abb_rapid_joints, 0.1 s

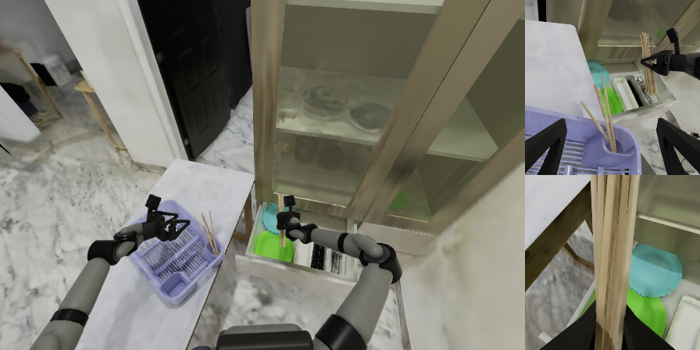R joints -89 41 -104 -95 118 -7 16, 522 -102 63, 74 29 -61, 21 -96 -20, 14. L joints -115 86 -104 -98 99 25 -45, 393 270 262, 58 -69 -44, -59 -72 36, 75. Camera -59 7 986, 67 -3 -74, -4 -100 0
T_ROB_R: MoveAbsJ [-88.6,40.9,-103.9,-95.0,117.6,-7.4,16.4], vmax, fine, tool0;
T_ROB_R: g_MoveTo 14.4;
T_ROB_L: MoveAbsJ [-114.9,86.3,-104.0,-98.0,98.5,25.1,-44.8], vmax, fine, tool0;
T_ROB_L: g_MoveTo 74.8;

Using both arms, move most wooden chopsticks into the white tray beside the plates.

T_ROB_R: MoveAbsJ [-85.0,39.0,-104.2,-90.8,118.3,-7.3,18.1], vmax, fine, tool0;
T_ROB_R: g_MoveTo 0.0;
T_ROB_L: g_MoveTo 75.4;
